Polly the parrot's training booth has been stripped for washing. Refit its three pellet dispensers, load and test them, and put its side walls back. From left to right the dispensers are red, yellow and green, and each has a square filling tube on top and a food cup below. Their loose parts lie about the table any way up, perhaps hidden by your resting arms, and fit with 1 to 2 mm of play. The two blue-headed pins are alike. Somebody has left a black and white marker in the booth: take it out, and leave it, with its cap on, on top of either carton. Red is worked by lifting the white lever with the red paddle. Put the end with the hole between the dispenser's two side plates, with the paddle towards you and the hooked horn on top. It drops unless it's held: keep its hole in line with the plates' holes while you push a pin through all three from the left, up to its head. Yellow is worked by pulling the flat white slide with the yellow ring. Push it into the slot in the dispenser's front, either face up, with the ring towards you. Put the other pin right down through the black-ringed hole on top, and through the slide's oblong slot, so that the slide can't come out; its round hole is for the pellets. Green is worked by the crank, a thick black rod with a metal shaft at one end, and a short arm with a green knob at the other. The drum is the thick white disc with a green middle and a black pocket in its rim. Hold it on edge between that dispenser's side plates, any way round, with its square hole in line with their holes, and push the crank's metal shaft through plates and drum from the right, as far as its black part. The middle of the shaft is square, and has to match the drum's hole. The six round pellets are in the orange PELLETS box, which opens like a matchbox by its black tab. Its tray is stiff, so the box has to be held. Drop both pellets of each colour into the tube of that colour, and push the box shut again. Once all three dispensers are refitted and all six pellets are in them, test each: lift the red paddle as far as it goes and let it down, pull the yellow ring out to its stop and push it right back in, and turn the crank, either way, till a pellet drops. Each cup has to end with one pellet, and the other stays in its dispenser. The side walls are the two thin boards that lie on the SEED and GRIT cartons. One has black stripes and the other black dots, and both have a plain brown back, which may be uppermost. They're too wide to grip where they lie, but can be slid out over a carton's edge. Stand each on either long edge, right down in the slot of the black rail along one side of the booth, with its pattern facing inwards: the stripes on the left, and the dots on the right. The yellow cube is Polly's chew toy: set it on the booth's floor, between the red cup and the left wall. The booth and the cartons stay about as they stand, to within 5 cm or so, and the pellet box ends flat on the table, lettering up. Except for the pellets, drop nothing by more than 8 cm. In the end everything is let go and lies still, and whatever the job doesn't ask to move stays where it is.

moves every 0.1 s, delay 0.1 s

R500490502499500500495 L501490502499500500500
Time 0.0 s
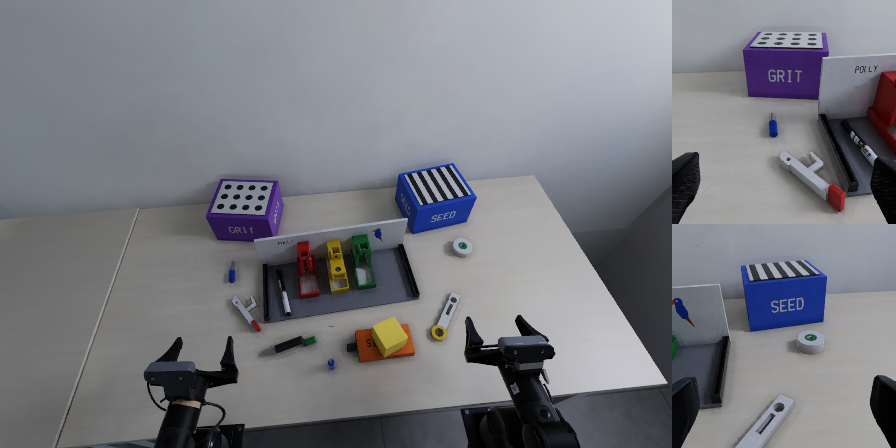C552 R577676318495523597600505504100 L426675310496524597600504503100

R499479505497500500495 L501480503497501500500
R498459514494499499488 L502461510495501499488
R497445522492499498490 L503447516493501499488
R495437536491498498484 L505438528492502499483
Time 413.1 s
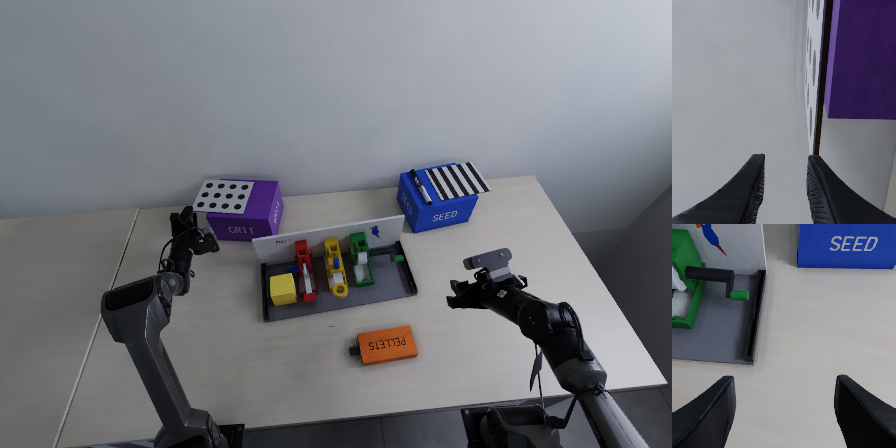C552 R567672338479571568596503526058 L393686406494495600497600505026

L506518500495501498500
L506518500495501498500
L505518500495500498500
L505518500495500498500
L505517500495500498500
L505518500495500498500
L505518508495500498500
L505517513495500498500
L505518514495500498500
L504520513494500497500
L504522511494500497500
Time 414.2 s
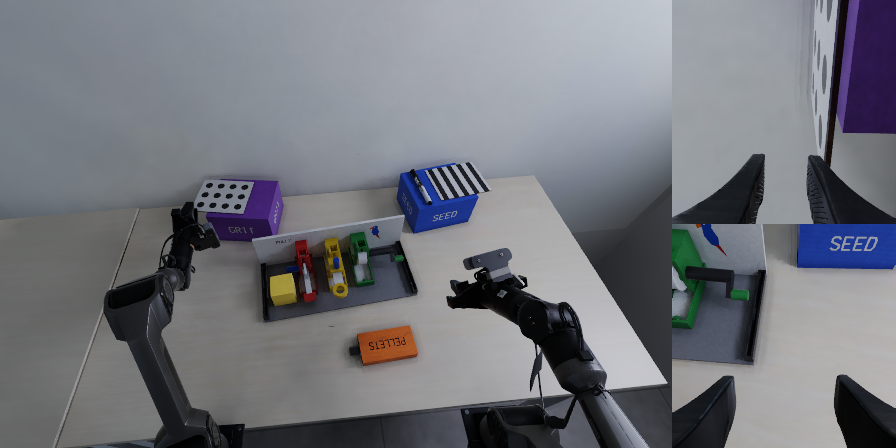C552 R567672338479571568596503526058 L394685410494494600496600506026

L504522510494500496500
L504522510494500496500
L505523508493500496500
L505523508493500497500
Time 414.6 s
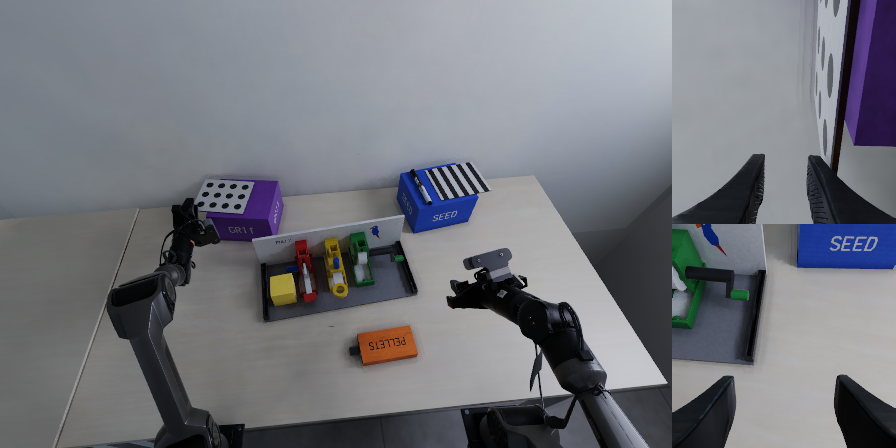C552 R567672338479571568596503526058 L393684413494493600496600507026

L505524509493500497500
L505524507493500497500
L505525504493500496500
L506525502493500496500
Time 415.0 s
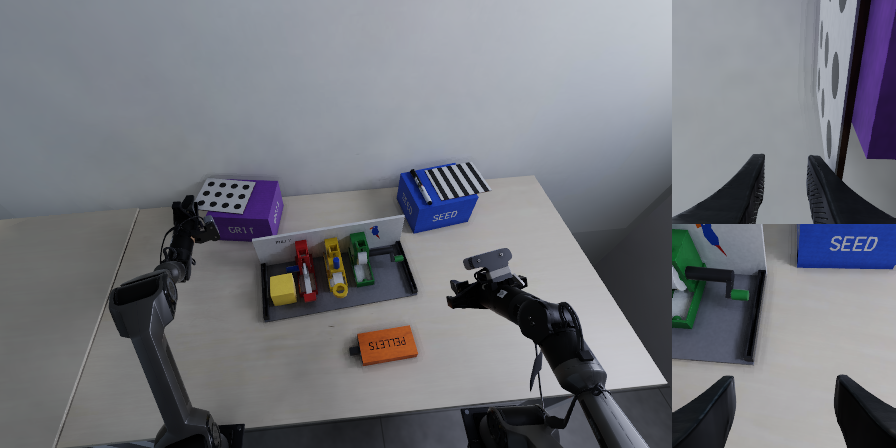C552 R567672338479571568596503526058 L393684415494493600496600507026

L506525501493500496500
L506525501493500496500
L506525501493500496500
L506525501493500496500
L506525501493500497500
L506525501493500497500
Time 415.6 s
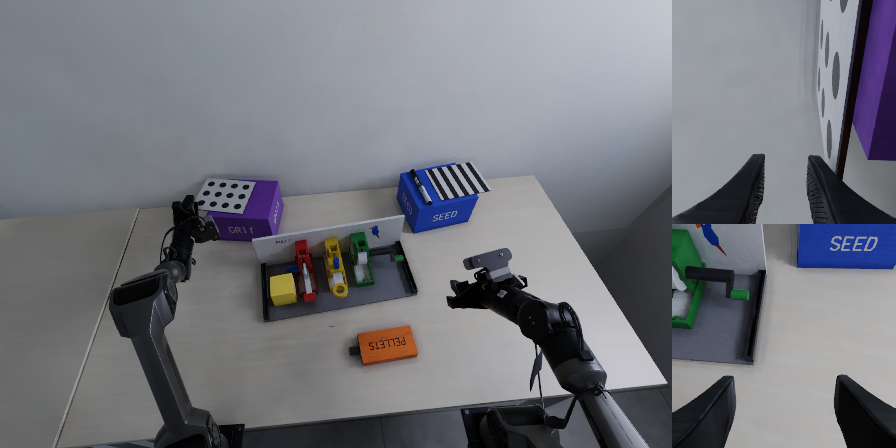C552 R567672338479571568596503526058 L393685415494494600496600506026

L505522501494500497500
L505518500495500497500
L504516500496500497500
L504516500496500498500
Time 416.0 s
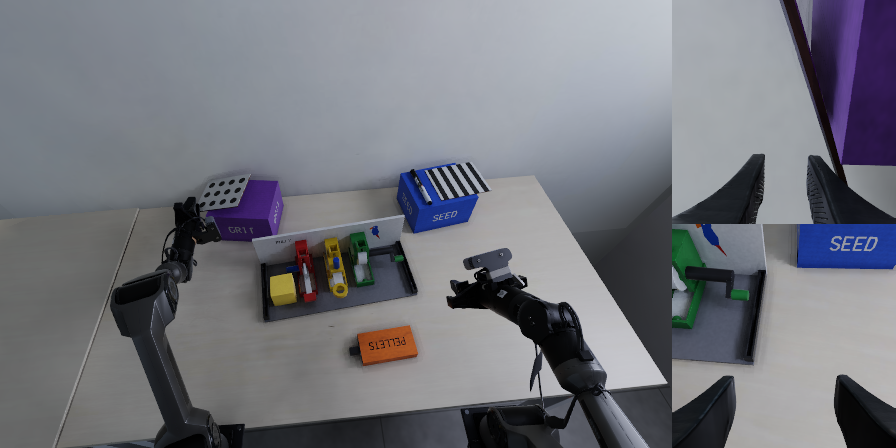C552 R567672338479571568596503526058 L393686415494495600497600505026

L504516500496500498500
L504516500496500498500
L504516500496500498500
L504515500496500498500
L504514500496500498500
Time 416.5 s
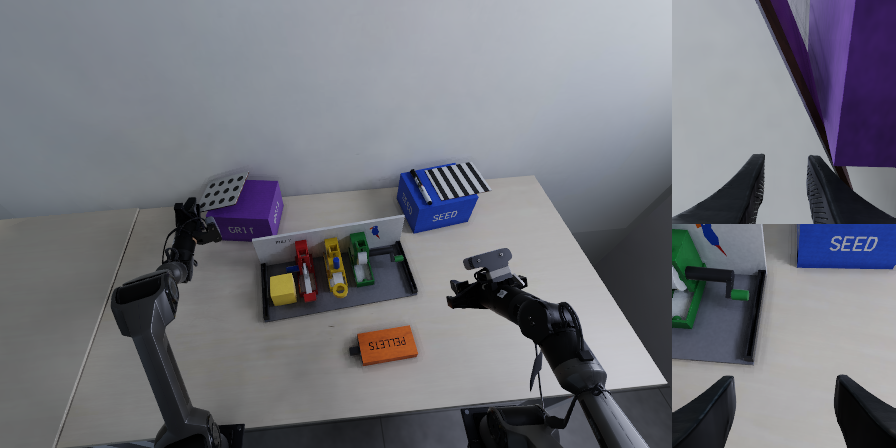C552 R567672338479571568596503526058 L393688415494496600498600504026

L503509500497500498500
L501506499
L501505499
L501505499
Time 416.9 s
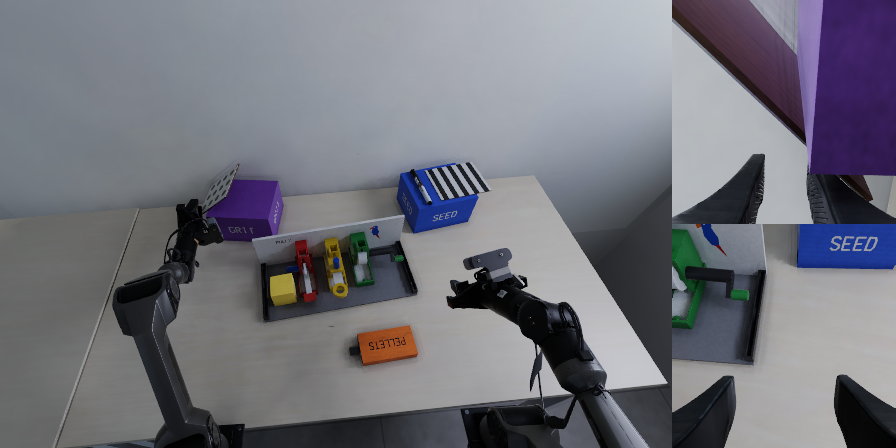C552 R567672338479571568596503526058 L394689415494497600498600502026

L501505499
L501505499
L501504499
L500503499
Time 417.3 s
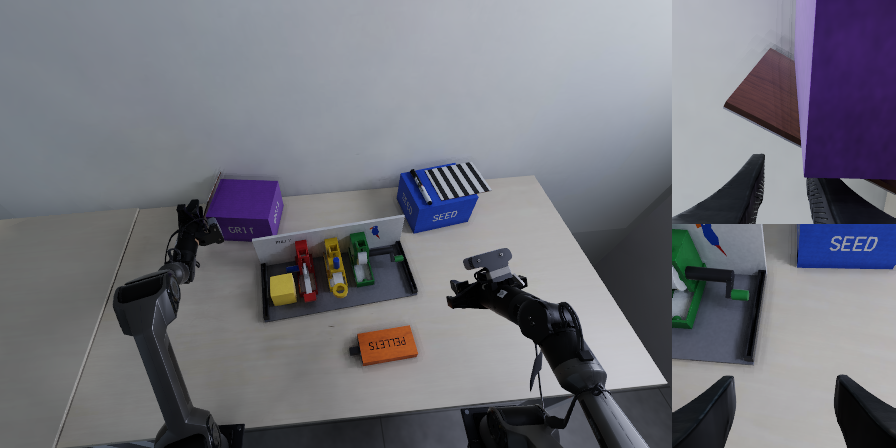C552 R567672338479571568596503526058 L394690415495499600499600501026

hold
hold
hold
L499500500500499500473
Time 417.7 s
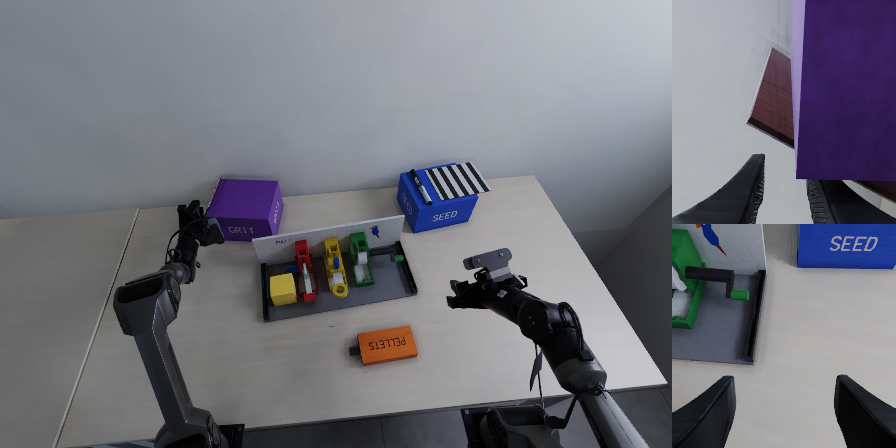C552 R567672338479571568596503526058 L394690415495499600499600501026

L499500500500499500473
L499500500500500500488
hold
hold
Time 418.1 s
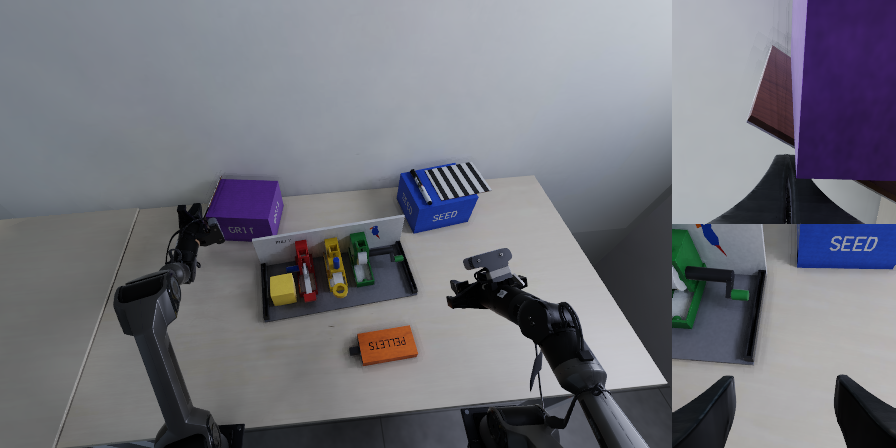C552 R567672338479571568596503526058 L394690415494499600500600501000

hold
L499493499
L499487499
L499479499
L499471499
L499470499
L499473499
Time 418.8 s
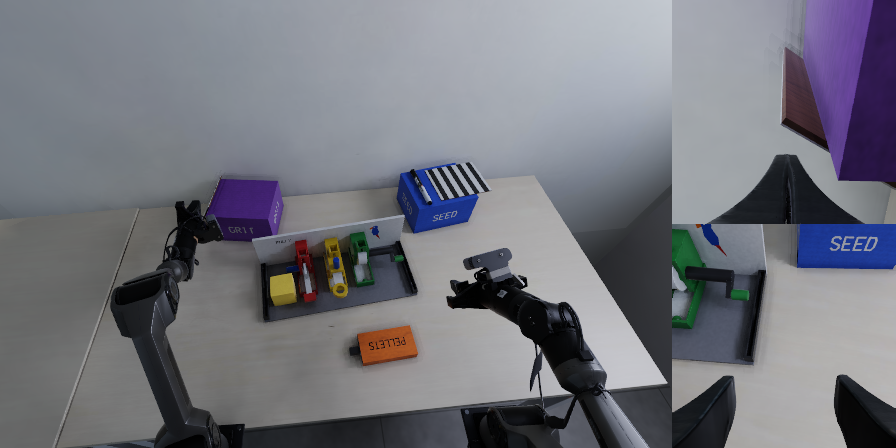C552 R567672338479571568596503526058 L395685415494500600500600500000

L498482499
L498489499
L498493499
L499493499
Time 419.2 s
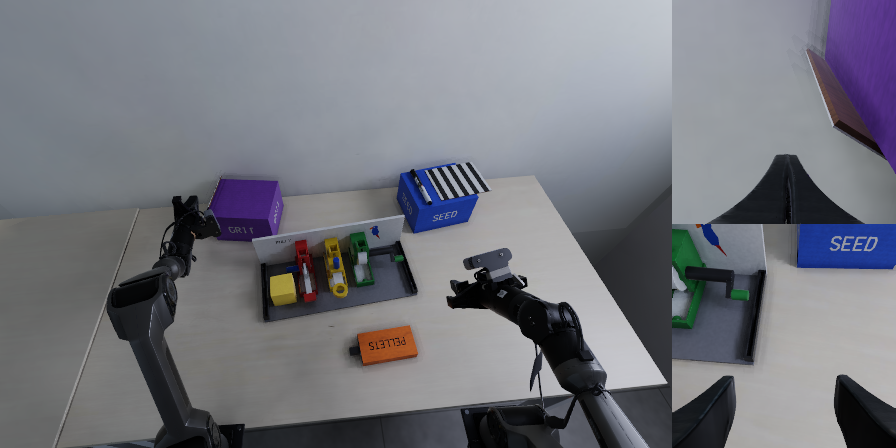C552 R567672338479571568596503526058 L395682415494500600500600500000

L499493499
L498493499
L498493499
L498493499
L499493499
L499493499
L499493500
L499495500
L499495500
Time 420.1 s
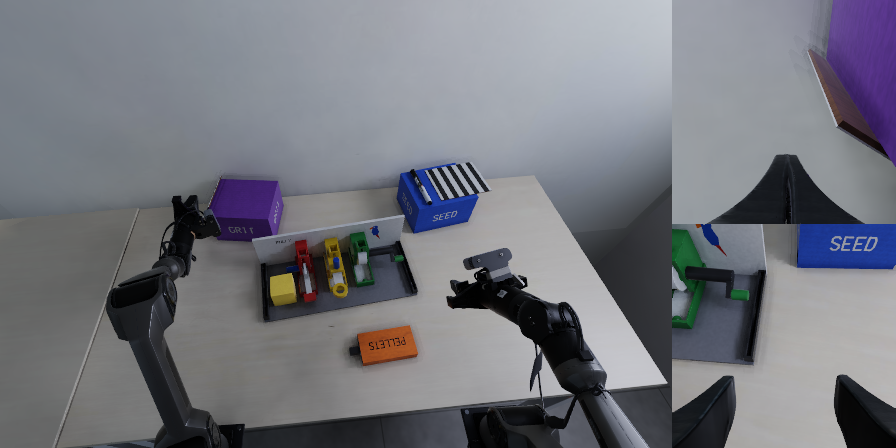C552 R567672338479571568596503526058 L395681415495500600500600500000

L499495500
L499494500
L499494500
L499495500
L499495500
L499496500
L500496500
L500496500
L499496500
L496500492499499495514
L493504484497498490507
L487512471494497480510
L482517462492496473506
L482521460491496467515
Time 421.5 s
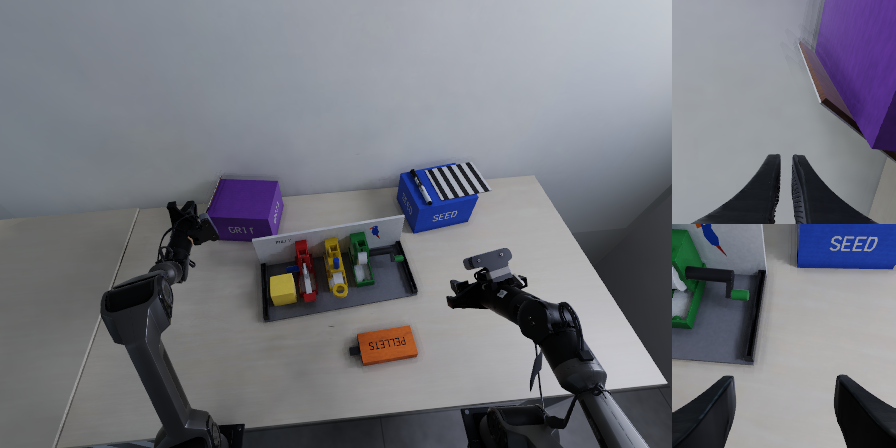C552 R567671338479571568596503526058 L392685407492508599519598494013

L484523463491496464511
L492525481491496464505
L499528497490496465500
L505529510490496468500
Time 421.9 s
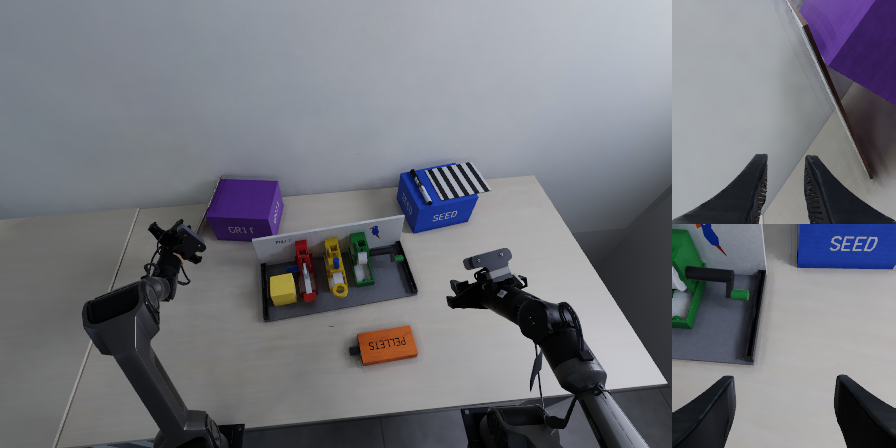C552 R567671338479571568596503526058 L387692398491520598556582488023

L509531519491497470500
L511528520492498475500
L510524519493498478500
L508517514495499485500
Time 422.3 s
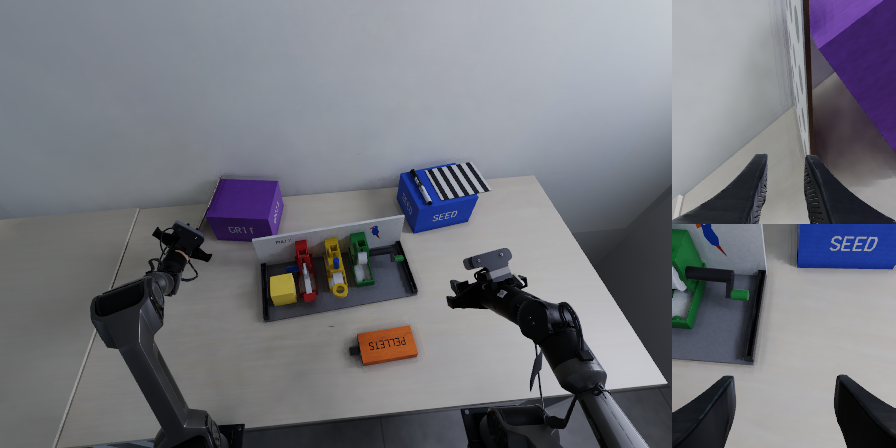C552 R567671338479571568596503526058 L389701404495531595579559485023

L506511510497499490500
L504505506499500495500
L503502504
L502501503
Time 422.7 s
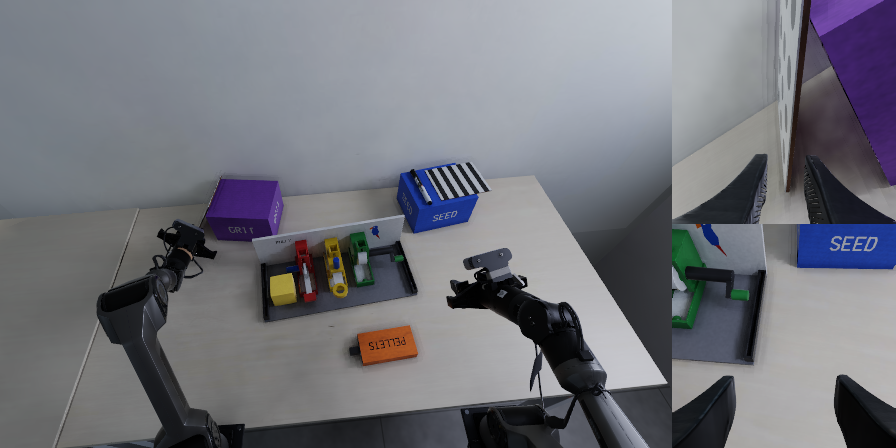C552 R567671338479571568596503526058 L389704406496534594585551485023

L502501503
L502501503
L502500503
L502500503
L502500503
L502500503
L502500503
L502500503
L502500502
hold
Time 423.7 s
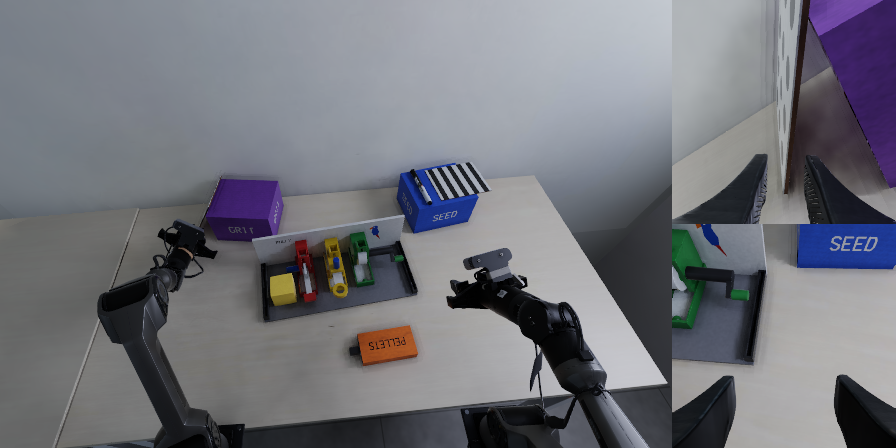C552 R567671338479571568596503526058 L390704406497533594585551485023

hold
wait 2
L500501506
L500502512
L500504514
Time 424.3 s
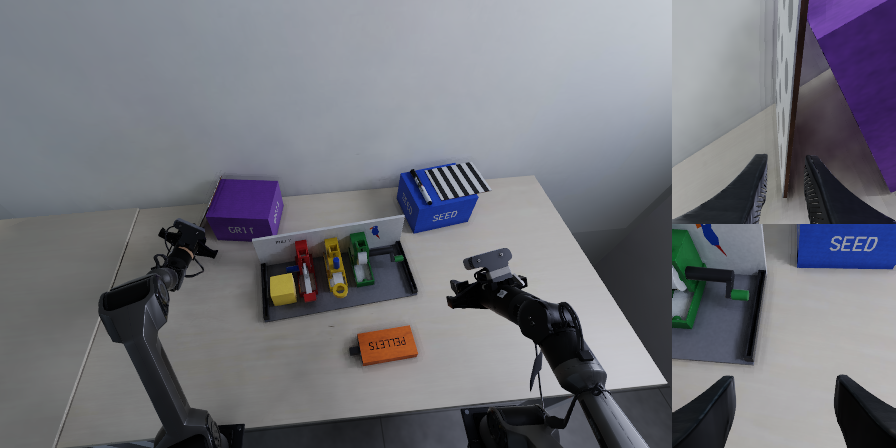C552 R567671338479571568596503526058 L390704408497533594584552485023

L501505514
L500506512
L500505510
L500505509
